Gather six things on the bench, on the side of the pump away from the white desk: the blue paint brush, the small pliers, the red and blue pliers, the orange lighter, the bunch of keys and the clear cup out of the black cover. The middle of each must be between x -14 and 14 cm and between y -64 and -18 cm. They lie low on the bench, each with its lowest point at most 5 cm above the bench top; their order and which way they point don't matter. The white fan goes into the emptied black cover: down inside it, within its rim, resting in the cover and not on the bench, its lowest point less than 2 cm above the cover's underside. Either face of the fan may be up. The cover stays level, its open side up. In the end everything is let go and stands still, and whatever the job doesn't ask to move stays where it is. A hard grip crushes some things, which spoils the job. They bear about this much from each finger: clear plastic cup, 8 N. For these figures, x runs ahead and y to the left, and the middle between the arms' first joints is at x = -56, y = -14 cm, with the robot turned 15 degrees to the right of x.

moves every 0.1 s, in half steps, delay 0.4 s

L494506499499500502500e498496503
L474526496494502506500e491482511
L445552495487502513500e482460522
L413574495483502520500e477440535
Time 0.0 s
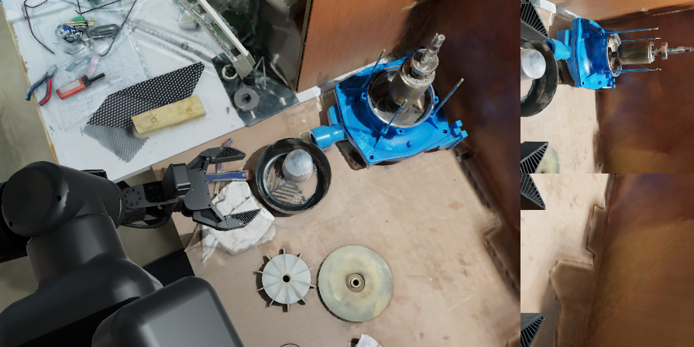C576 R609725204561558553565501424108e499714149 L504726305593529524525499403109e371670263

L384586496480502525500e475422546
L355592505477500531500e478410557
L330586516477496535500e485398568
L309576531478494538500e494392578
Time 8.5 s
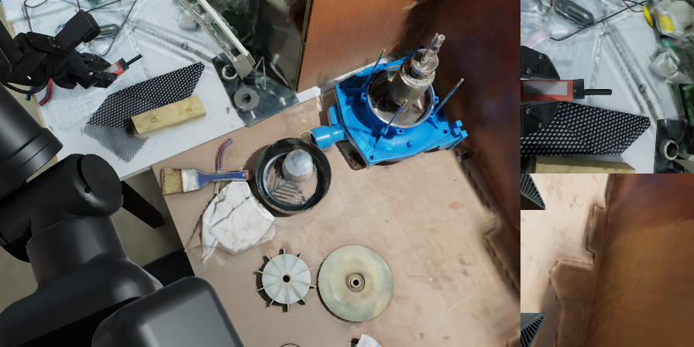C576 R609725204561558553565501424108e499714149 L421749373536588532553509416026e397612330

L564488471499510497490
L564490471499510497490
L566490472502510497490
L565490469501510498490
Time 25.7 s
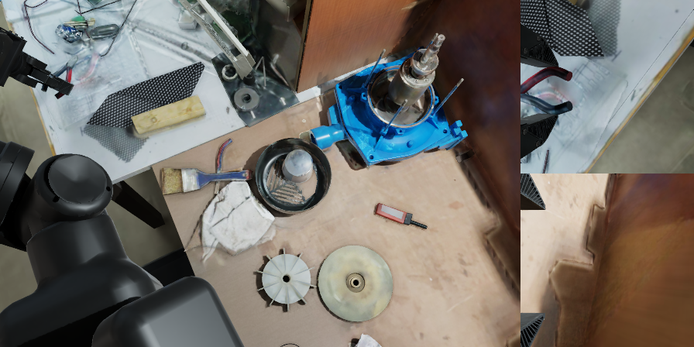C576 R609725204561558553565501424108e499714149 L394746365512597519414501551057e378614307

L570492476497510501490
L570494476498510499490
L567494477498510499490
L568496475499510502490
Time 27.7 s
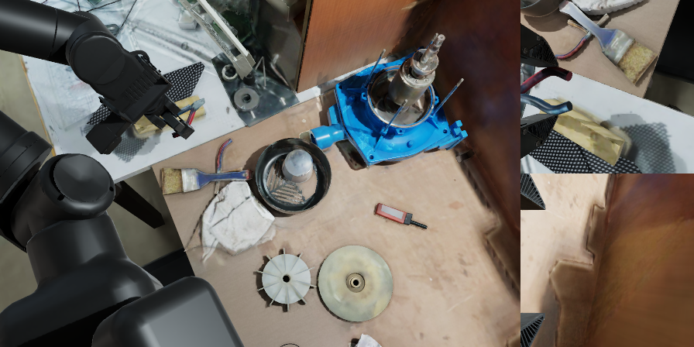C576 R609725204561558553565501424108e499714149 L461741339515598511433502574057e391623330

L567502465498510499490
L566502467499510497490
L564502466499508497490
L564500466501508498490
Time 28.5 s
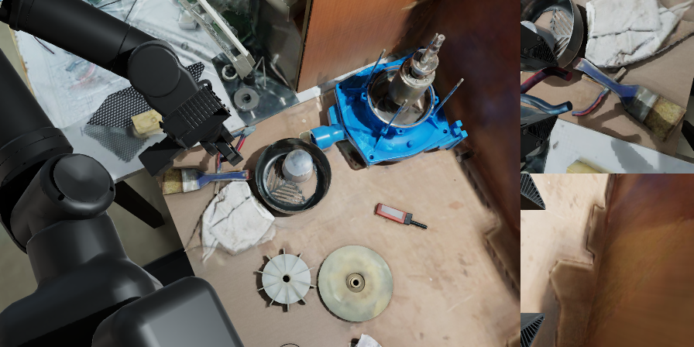C576 R609725204561558553565501424108e499714149 L487742326516598510442502582057e408641346

L564502463501508498490
L564502463501508498490
L565504462499508497490
L565504462499508497490
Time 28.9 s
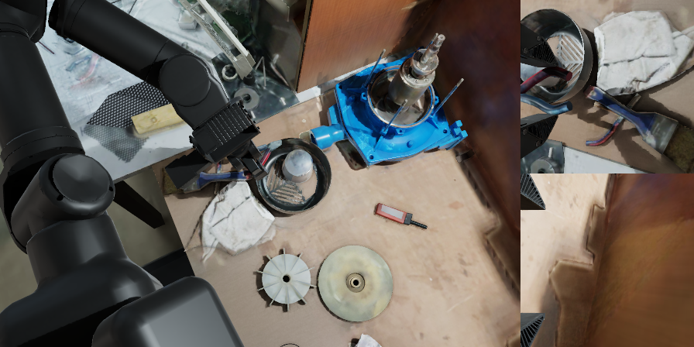C576 R609725204561558553565501424108e499714149 L500743318518598508448502585057e420651350

L562504462499508497490
L560504461499508497490
L559506459501510498490
L558506460501510498490
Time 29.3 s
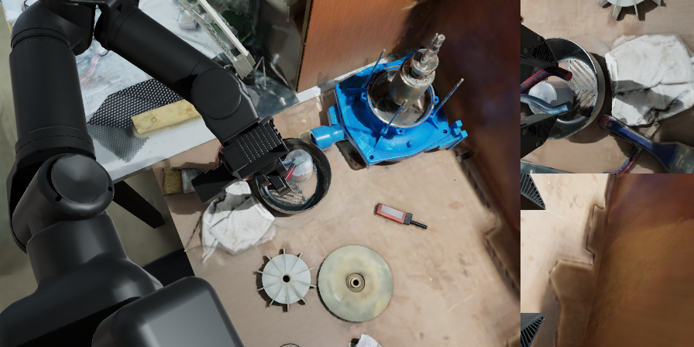C576 R609725204561558553565501424108e499714149 L513744311519598508453502588057e433661352

L558506460501508498490
L561508460502508497490
L559508459500508496490
L557508459501508498490
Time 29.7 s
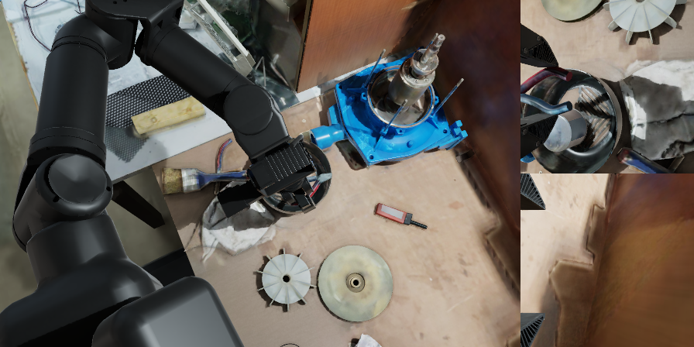C576 R609725204561558553565501424108e499714149 L525745302521598506459503591057e447669350

L557508459501508498490
L557508459501508498490
L557510459501508498490
L558510458502510497490
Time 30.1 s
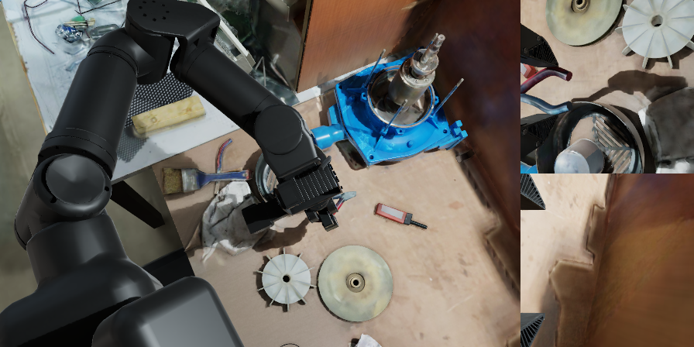C576 R609725204561558553565501424108e499714149 L536747294523597506464503593057e460674345

L556510457500510496490
L554512455499508497490
L553514457501508498490
L553512457502508497490
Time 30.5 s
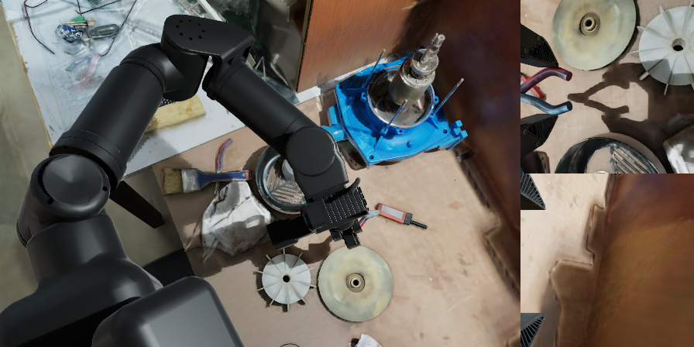C576 R609725204561558553565501424108e499714149 L548749285525597505470503595057e472677339

L553514457502508497490
L554516455501508498490
L552516456501508498490
L551518458502508497490
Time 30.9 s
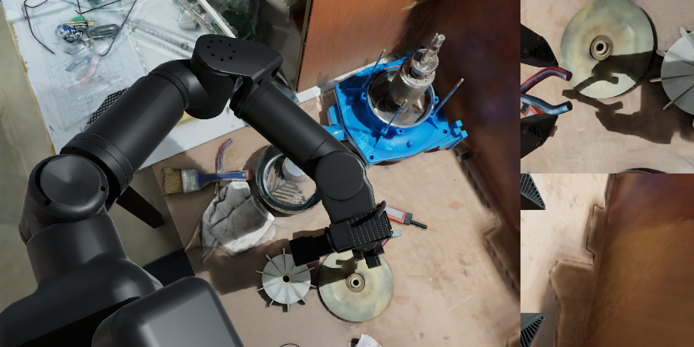C576 R609725204561558553565501424108e499714149 L559752276527596503476504597057e483679331

L551524458500508496490
L549524457500506496490
L547530460502506497490
L545534459501508498490e542488441
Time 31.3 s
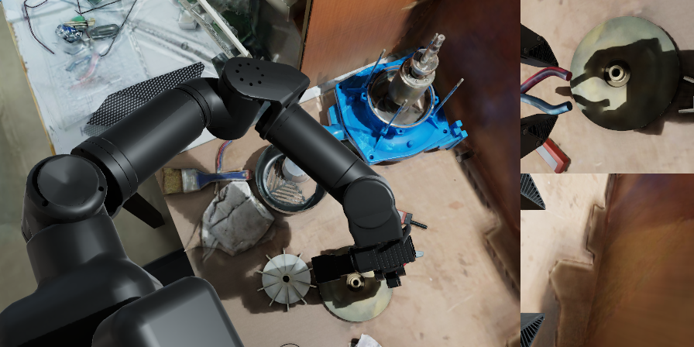C576 R609725204561558553565501424108e499714149 L570756266529596502482504598057e493679321

L534530469e533488452
L526528483504504498490
L523534485
L512530491
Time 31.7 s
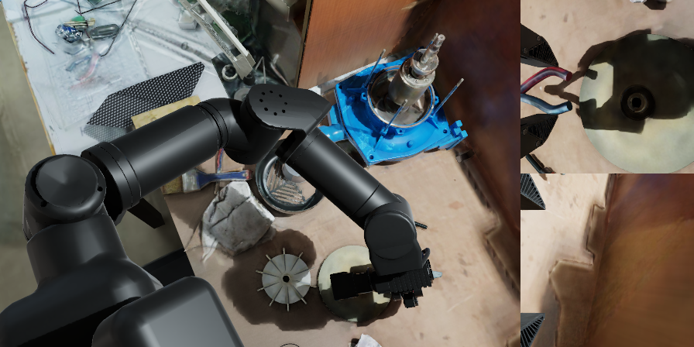C576 R609725204561558553565501424108e499714149 L579763257532595499487505599057e500679311

L503526495
L501514498500500500520
L499504497500500500520
L501500498500500500517
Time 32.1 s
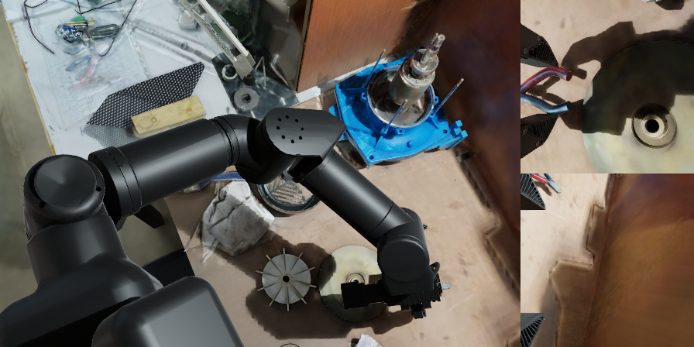C576 R609725204561558553565501424108e499714149 L584768253533595500489504599057e504678304

L501500498500500500507
hold
hold
hold
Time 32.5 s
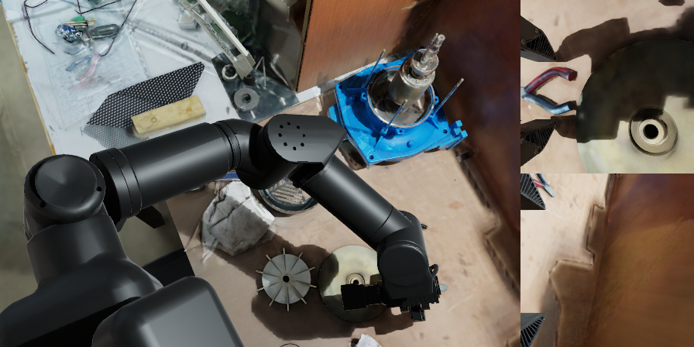C576 R609725204561558553565501424108e499714149 L584770254533595500489504599074e504679302

hold
L493452500
L484404500
L497426501
L503474499
hold
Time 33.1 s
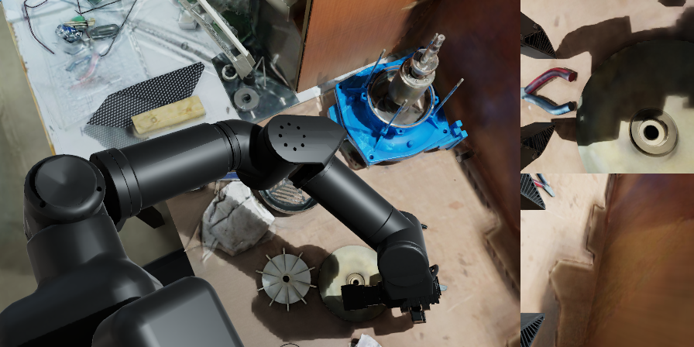C576 R609725204561558553565501424108e499714149 L582768253531595500489503599076e504678304

hold
hold
hold
hold
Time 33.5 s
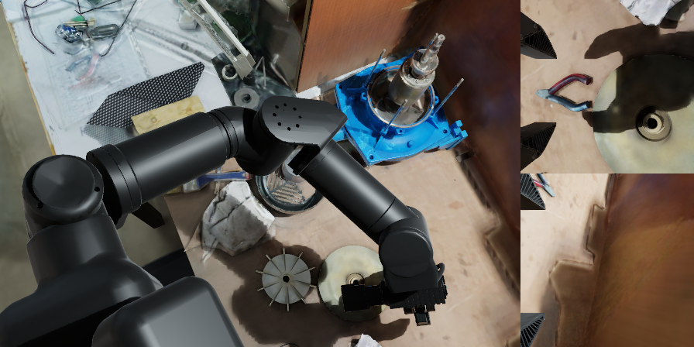C576 R609725204561558553565501424108e499714149 L582758253533595499489504599076e504676308

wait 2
L480488518501500503485
L458474536501500503485
L457470542501500503488
L452476537500500504495
L450482540
L448488544500500504500
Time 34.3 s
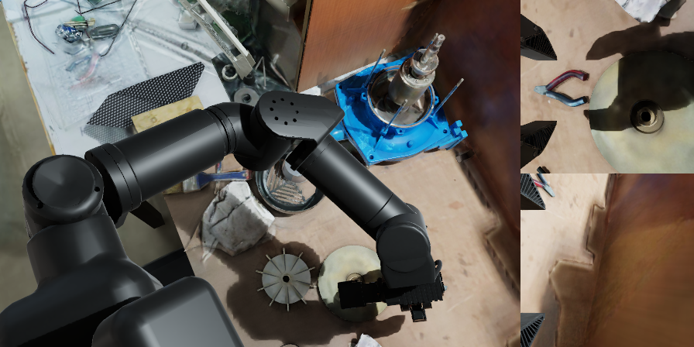C576 R609725204561558553565501424108e499714149 L577756257531595500489503599065e501675312

L445492542
L447490543500498504500
L445492542e461484546
L447494543500500504500e459480545
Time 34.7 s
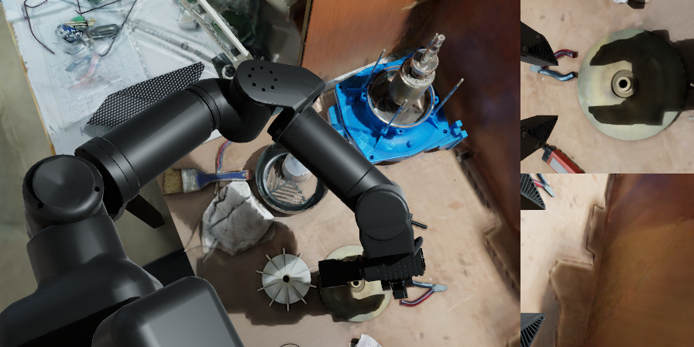C576 R609725204561558553565501424108e499714149 L567752266528596500489503599061e494674324

L445494546
L447494546501500503500
L446494545500498504500
L446494545
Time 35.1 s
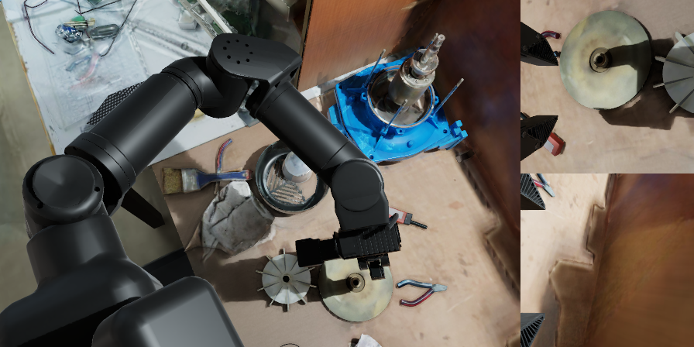C576 R609725204561558553565501424108e499714149 L556750275525597500488503599061e485673333

L446496545501500503500
L445496542500500504500
L445496542
L447496543501498503500
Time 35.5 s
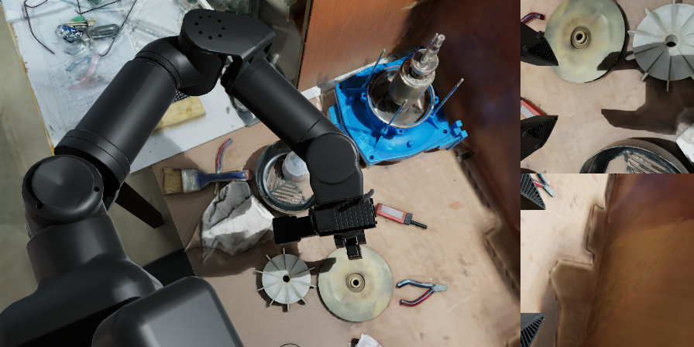C576 R609725204561558553565501424108e499714149 L545748285523597501487502599061e475670341

L446498545
L446498545501500503500
L446498545
L446496545501500503500
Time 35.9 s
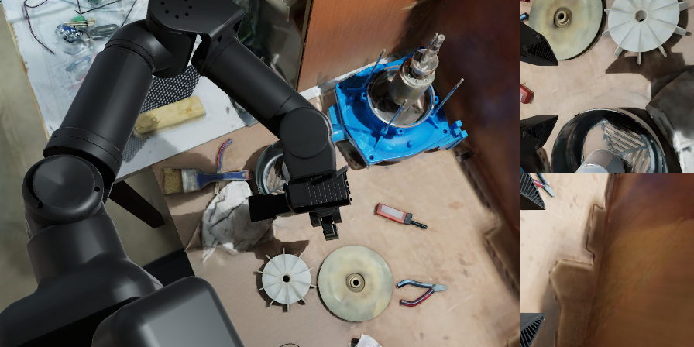C576 R609725204561558553565501424108e499714149 L533747294520598501486501599061e463667347

L443496545
L448496544499498502500
L446498545
L445498546502498501500
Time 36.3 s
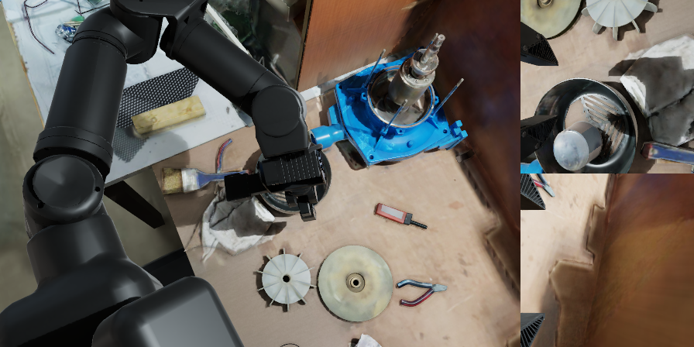C576 R609725204561558553565501424108e499714149 L522746303518598502487501599061e451663351

L446498545
L447498543
L445498546
L445498546501498503500
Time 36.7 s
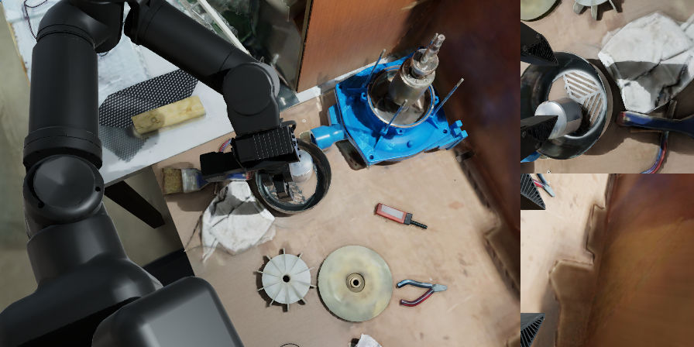C576 R609725204561558553565501424108e499714149 L511746313518598502485500599061e437657353

L445498546
L445498546
L446498545
L447498546502498501500
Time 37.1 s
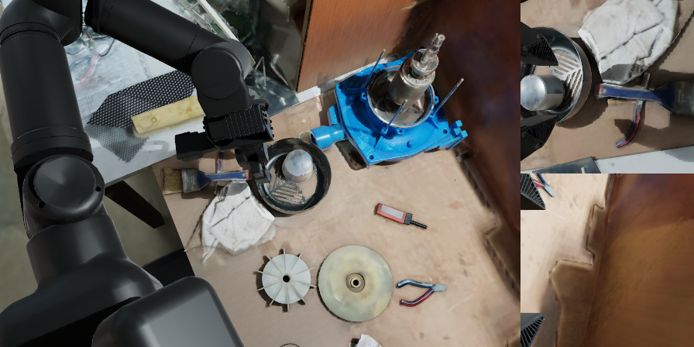C576 R609725204561558553565501424108e499714149 L500745322517599502485500599061e424652352

L446498547
L447498546
L446500545503498499500
L443500545
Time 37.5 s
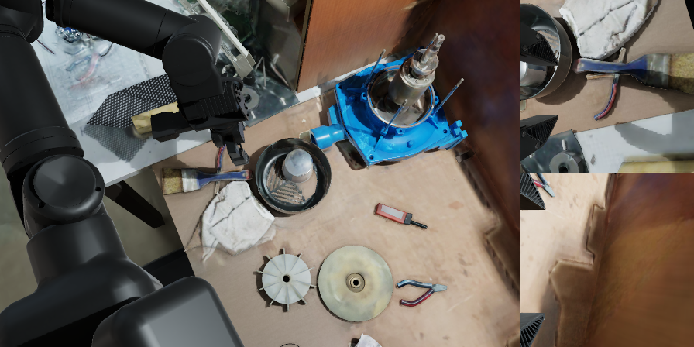C576 R609725204561558553565501424108e499714149 L488745332516599503485500599061e413646348

L444498543
L446498545
L446500545501498498500
L446500545
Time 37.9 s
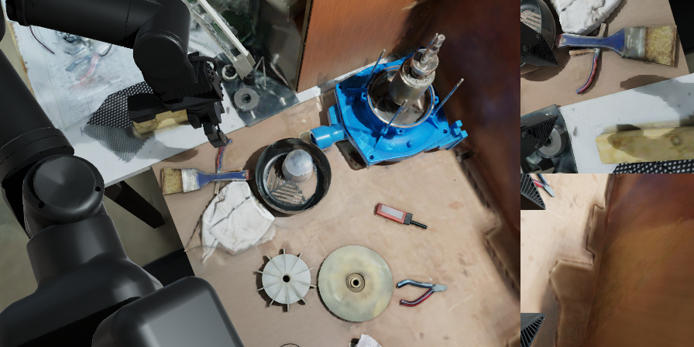C576 R609725204561558553565501424108e499714149 L477745341517598504484499599061e402641343

L444500543
L445502546501498498500
L443502545
L442502542501498498500
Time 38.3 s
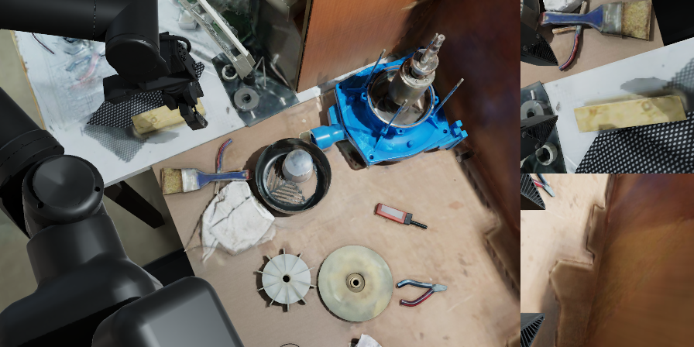C576 R609725204561558553565501424108e499714149 L466744351518598505484498599061e394636336

L443502545
L439504543500496500500
L441504544503496499500
L440504546
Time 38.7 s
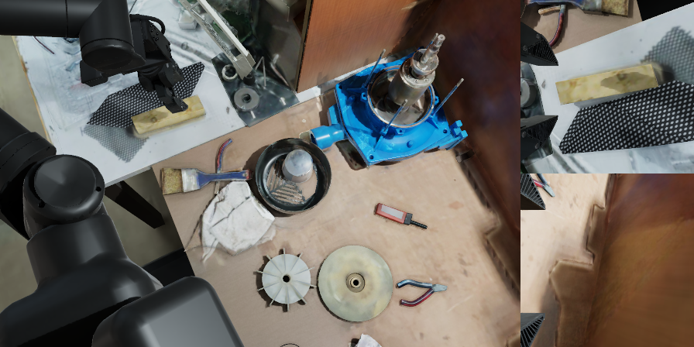C576 R609725204561558553565501424108e499714149 L456744360520598506484498599061e388632330

L441504544501498498500
L441504544
L438504545501498498500
L440504546
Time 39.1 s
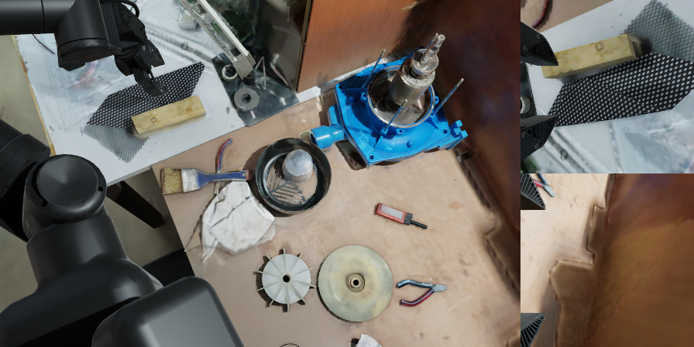C576 R609725204561558553565501424108e499714149 L444744370521598507483497598061e384629325

L437504547501498498500
L440504546502498497500
L438504545
L441504544499498497500
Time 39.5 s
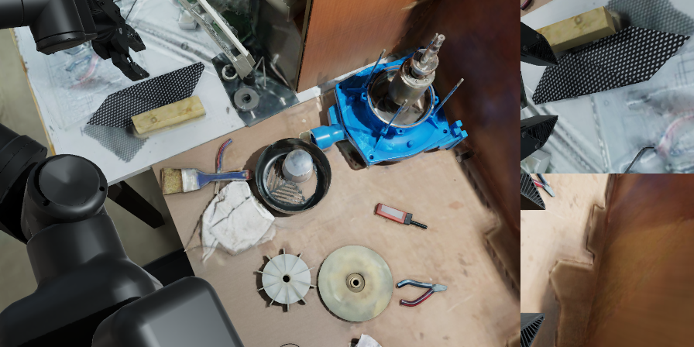C576 R609725204561558553565501424108e499714149 L434744379523597508482496598061e383627323

L445506546500498496500
L443508545502498497500
L443508545502498497500
L445508546502498497500
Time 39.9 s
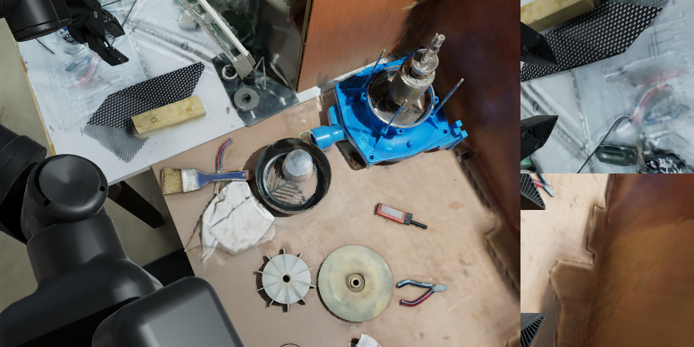C576 R609725204561558553565501424108e499714149 L422744388526596509482496598061e382628323

L448508544502498497500
L466506526
L473508521
L476510521499500497500
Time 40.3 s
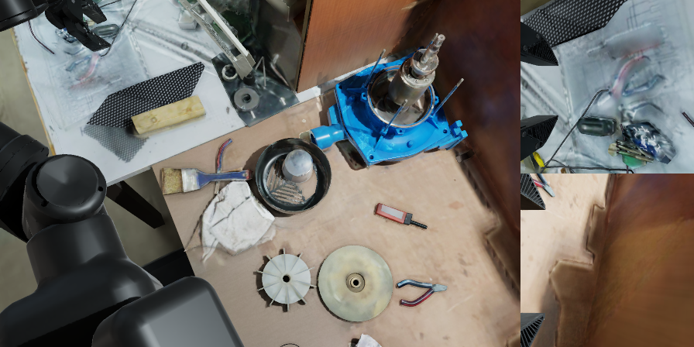C576 R609725204561558553565501424108e499714149 L411746398529595510480495598061e383632324

L477510519
L479510516501500498500
L487508513
L488506509
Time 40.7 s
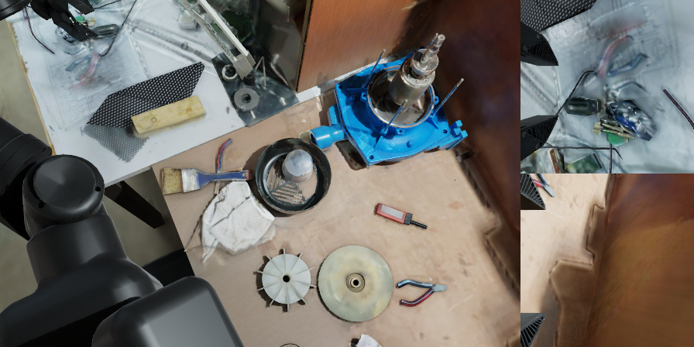C576 R609725204561558553565501424108e499714149 L405747403530595511480495598061e384636327

L490506508
L490506508501500498500
L490506508
L491506507
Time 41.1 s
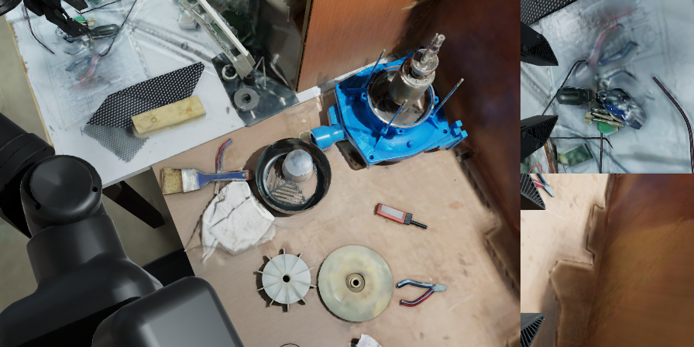C576 R609725204561558553565501424108e499714149 L401748406531594512479495598061e385639328

L498504503
L500502500
hold
hold
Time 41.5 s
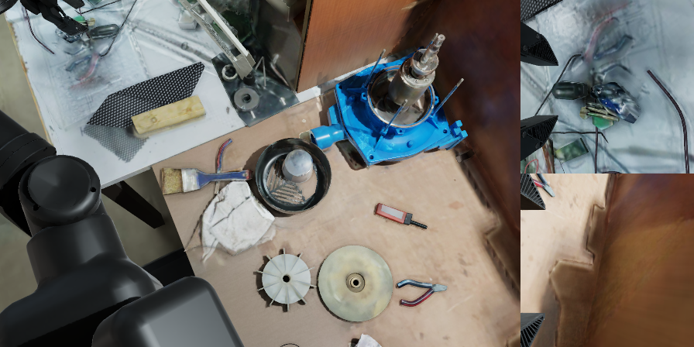C576 R609725204561558553565501424108e499714149 L399749408532594512479494598061e385640329

L511522502498500499494
L523542504498500499494
L526552506500502500495
L522552506
L516550505
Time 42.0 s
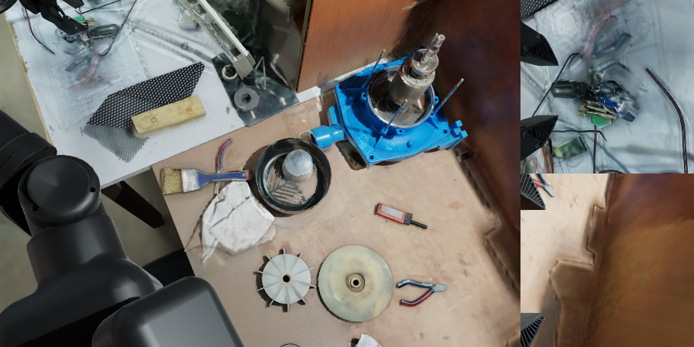C576 R609725204561558553565501424108e499714149 L399751408532594512479495598059e387642331

L514546504
L510534503
L506524501
L502512501500500500460
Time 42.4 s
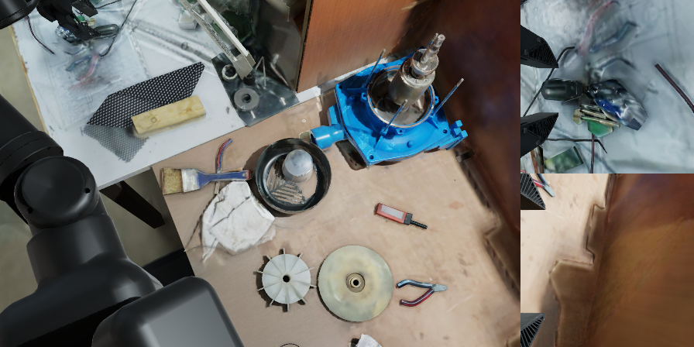C576 R609725204561558553565501424108e499714149 L404761410532594512479495598055e391648335

L500504500500500500460
L502500501500500500460
L502500501500500500469
L502500501500500500469
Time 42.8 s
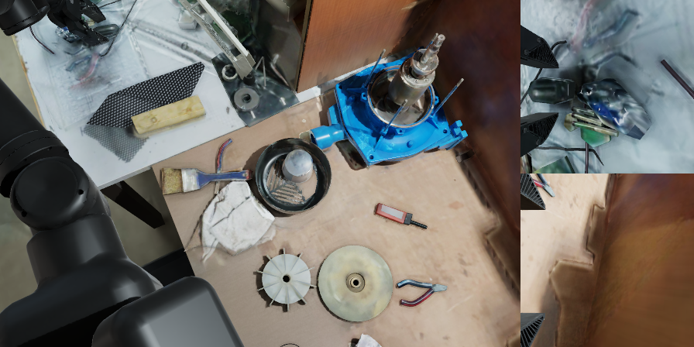C576 R609725204561558553565501424108e499714149 L406766410532594512479495598045e394651337

L502500501500500500469
L500450500
L500402500
L497426505
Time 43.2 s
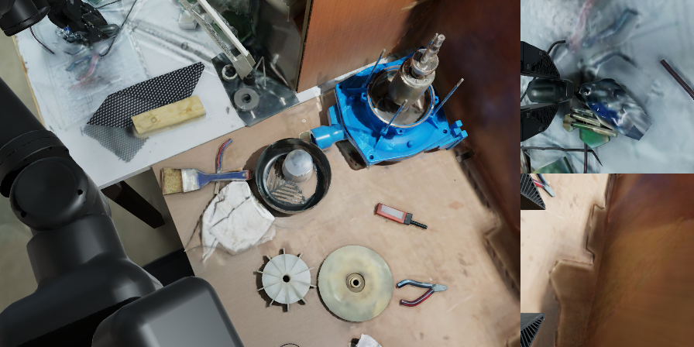C576 R609725204561558553565501424108e499714149 L406766410532594512479495598032e393650336

L501474505
hold
hold
hold
L514494473501502503490
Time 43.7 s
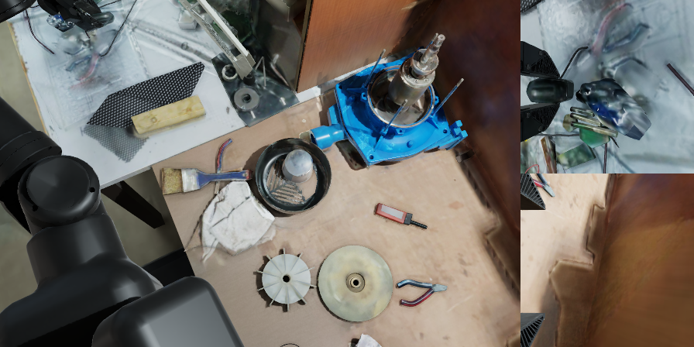C576 R609725204561558553565501424108e499714149 L406754410533594512479495598032e389643333

L528486449500504504490
L535480437498506503490
L536484440500506504490
L538488439499504506490
L541488438497504505490
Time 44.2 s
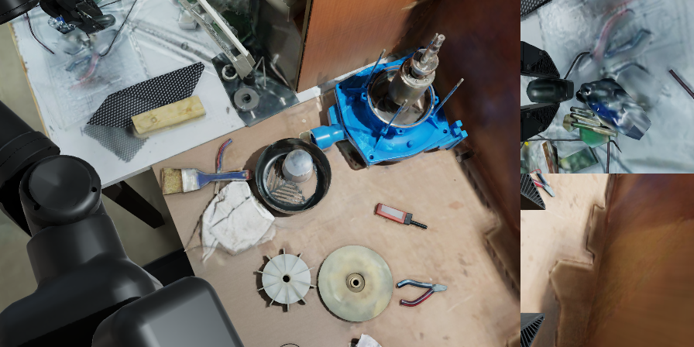C576 R609725204561558553565501424108e499714149 L408753405531594512480494598032e387639331

L540488440498506503490
L540490440501506503490
L540490440500504504490
L543490439498504503490
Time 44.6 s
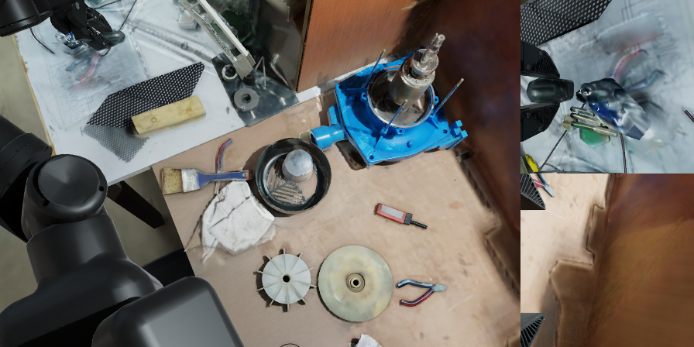C576 R609725204561558553565501424108e499714149 L416750393527596510483494598032e384631326

L544490442501506503490
L542492441500506504490
L544492442498506503490e510476499
L547492444
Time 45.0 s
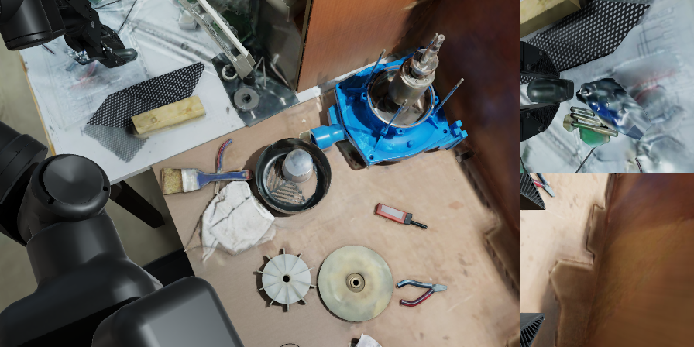C576 R609725204561558553565501424108e499714149 L424748381525596509486494599032e383625323

L544492445500504504490
L547492444500506504490
L551492446501506503490
L551494446499506502490
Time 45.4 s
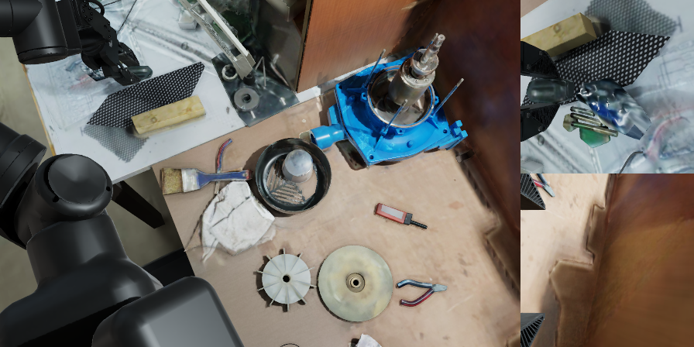C576 R609725204561558553565501424108e499714149 L434747370523597508490494599032e384621322

L554494448499506502490
L556494449500506500490
L556492449500508500490
L555494451501506503490e520510528
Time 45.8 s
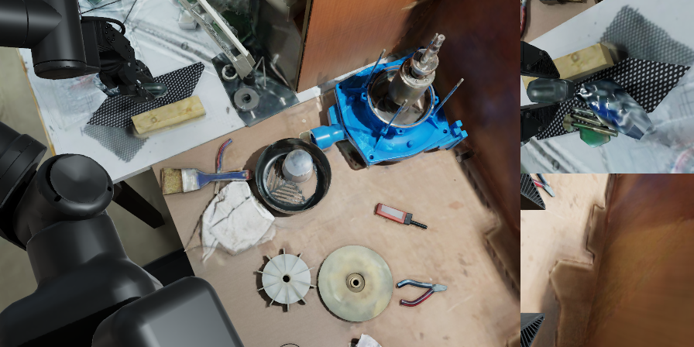C576 R609725204561558553565501424108e499714149 L443746359520598507493494600032e386620323

L559494451502506501490e526516534
L556494452500508500490
L557494455500506500490
L561494457500506500490
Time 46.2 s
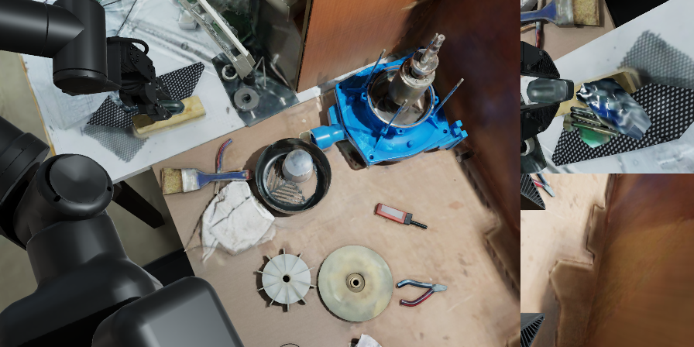C576 R609725204561558553565501424108e499714149 L453745349519598507496493600032e388623328

L562494455500508500490
L563494461500508500490
L566494460501506498490
L564496463501506498490
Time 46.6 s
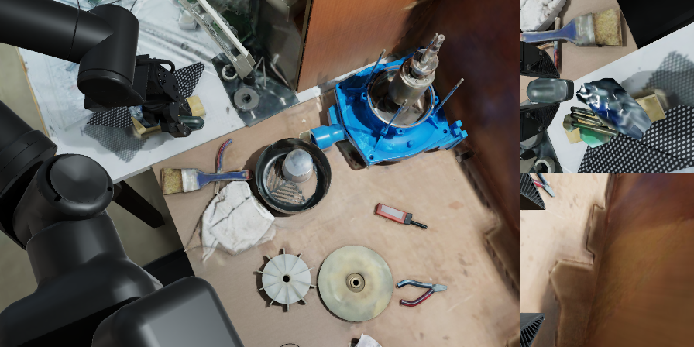C576 R609725204561558553565501424108e499714149 L465744339518598506500493600032e395628335

L562496462498506499490
L565496464499506497490
L566496467501506498490
L564496466501506498490
